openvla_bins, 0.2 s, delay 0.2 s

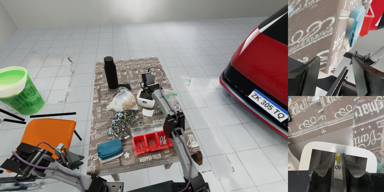R 31 -50 1029, 2 -20 98, 99 12 1, 12. L -369 376 785, 69 -15 71, 34 -79 -50, 54. Camera 867, 3 -66 -75

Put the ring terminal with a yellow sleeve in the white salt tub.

128 130 130 127 128 127 0 128 128 128 128 128 128 162
